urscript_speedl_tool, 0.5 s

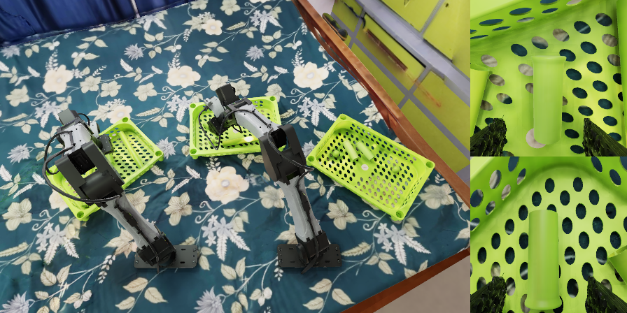R -97 912 642, -45 84 32, 68 9 73, 57. L -514 903 516, -11 96 26, 91 -1 42, 57. Camera 966, -2 88 48, 100 2 0

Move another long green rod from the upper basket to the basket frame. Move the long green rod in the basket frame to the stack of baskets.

speedl(in_tool([0.000, 0.000, 0.052, 0.02, 0.00, -0.01]), a=5) # right
rq_move(98) # right
speedl(in_tool([0.000, -0.001, 0.054, 0.01, -0.01, 0.00]), a=5) # left
rq_move(100) # left
